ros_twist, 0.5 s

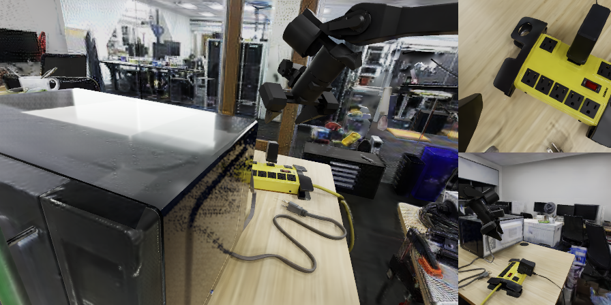R 475 -146 222, 45 -35 -82, -68 -73 -6, 86. Camera 367 413 358, 37 -84 -39, -90 -44 9

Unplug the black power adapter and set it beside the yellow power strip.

twist: {linear: {x: 0.033, y: -0.165, z: -0.162}, angular: {x: 0.02, y: 0.15, z: -0.74}}
gripper: {position: 0.086}
